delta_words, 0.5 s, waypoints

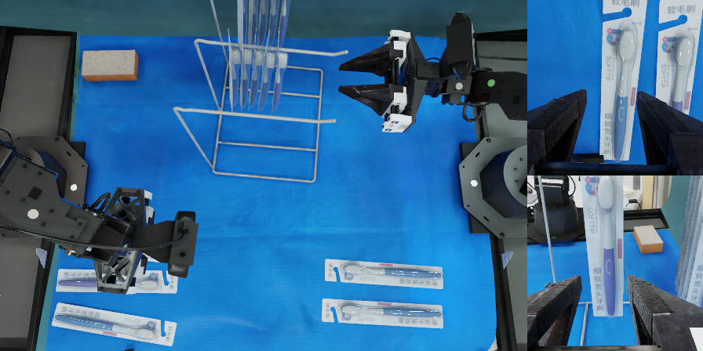R 136 552 291, -100 2 8, 9 2 100, 33. L -193 664 44, 6 100 -1, -9 0 -100, 35. Camera 768, 1 97 24, 100 -1 0

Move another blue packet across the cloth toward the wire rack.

R right 0 tipaway 0 open 1 L left 5 down 33 near 10 cw 1 tipleft 4 open 1
